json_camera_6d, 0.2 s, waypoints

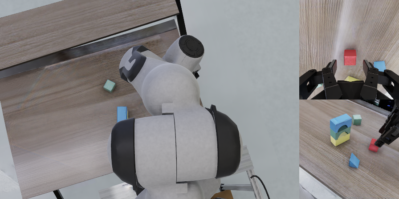R 17 -20 1333, -27 34 90, 51 84 -17, 53. Camera 1364, 0 -20 -98
{"arm": {"position": [0.017, -0.020, 1.333], "rotation": [0.816, -0.418, 0.399, 0.513, 0.842, -0.168], "gripper": 0.053}}

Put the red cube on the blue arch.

{"arm": {"position": [0.016, -0.019, 1.334], "rotation": [0.816, -0.414, 0.403, 0.511, 0.843, -0.168], "gripper": 0.054}}
